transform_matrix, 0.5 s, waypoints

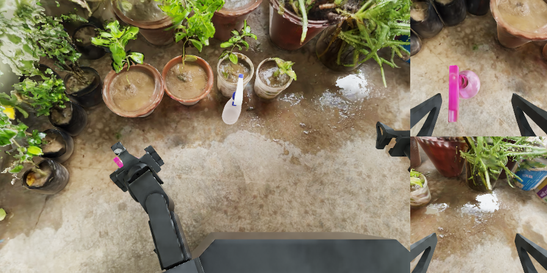R 605 -272 312, 84 -9 -54, -2 -99 13, 99. L 514 480 218, 50 41 -77, 64 -77 0, 89. Base. Camera 381 289 950, 28 -3 -96, 0 -100 3
right matrix: 0.542 -0.022 0.840 0.605 0.097 -0.991 -0.089 -0.272 0.835 0.130 -0.535 0.312; gripper: 0.099
left matrix: 0.590 0.635 0.499 0.514 0.489 -0.772 0.406 0.480 0.643 0.005 -0.766 0.218; gripper: 0.089
base: 0.000 0.000 0.000

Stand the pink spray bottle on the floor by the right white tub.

left matrix: 0.571 0.661 0.488 0.507 0.508 -0.751 0.422 0.493 0.645 0.007 -0.764 0.211; gripper: 0.090
